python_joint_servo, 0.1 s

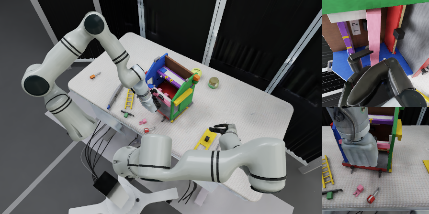R joints 34 -44 17 -112 -14 21 4, 364 -283 134, 14 93 -35, 82 -30 -48, 34, tips -17 95 113, -33 123 135, -29 87 77, -41 86 60, -60 81 54. L joints -116 -77 -8 -98 -97 38 -96, 373 40 143, 90 36 -24, -28 5 -96, 11, tips 14 97 105, 40 108 134, 36 84 80, 48 85 63, 64 81 53. Camera -136 -338 976, 46 31 -83, 57 -82 0
right.servo_j([0.587, -0.774, 0.296, -1.962, -0.246, 0.360, 0.068])
right.gripper.move(0.034)
right.move_thumb(-0.017, 0.095, 0.113)
right.move_index(-0.033, 0.123, 0.135)
right.move_middle(-0.029, 0.087, 0.077)
right.move_ring(-0.041, 0.086, 0.060)
right.move_little(-0.060, 0.081, 0.054)
left.servo_j([-2.028, -1.340, -0.138, -1.710, -1.685, 0.671, -1.671])
left.gripper.move(0.011)
left.move_thumb(0.014, 0.097, 0.105)
left.move_index(0.040, 0.108, 0.134)
left.move_middle(0.036, 0.084, 0.080)
left.move_ring(0.048, 0.085, 0.063)
left.move_little(0.064, 0.081, 0.053)

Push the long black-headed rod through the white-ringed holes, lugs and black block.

right.gripper.move(0.035)
left.servo_j([-2.037, -1.355, -0.121, -1.697, -1.650, 0.660, -1.704])
left.gripper.move(0.000)
left.move_thumb(0.014, 0.097, 0.106)
